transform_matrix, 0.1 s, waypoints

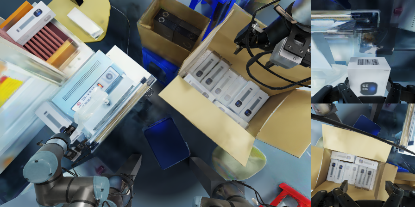R 543 -183 368, 0 0 -100, 44 90 0, 88. L 283 509 74, 27 35 -90, -79 61 0, 77. Camera 343 73 780, 14 3 -99, 5 -100 -2
right matrix: -0.898 0.441 0.001 0.543 0.441 0.898 -0.001 -0.183 -0.002 0.000 -1.000 0.368; gripper: 0.088
left matrix: -0.548 -0.791 0.271 0.283 -0.711 0.611 0.347 0.509 -0.440 -0.003 -0.898 0.074; gripper: 0.077

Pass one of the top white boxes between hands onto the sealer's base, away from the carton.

right matrix: -0.902 0.432 0.002 0.543 0.432 0.902 -0.001 -0.183 -0.003 0.000 -1.000 0.368
left matrix: -0.548 -0.794 0.264 0.274 -0.714 0.608 0.348 0.513 -0.437 0.002 -0.899 0.031; gripper: 0.061
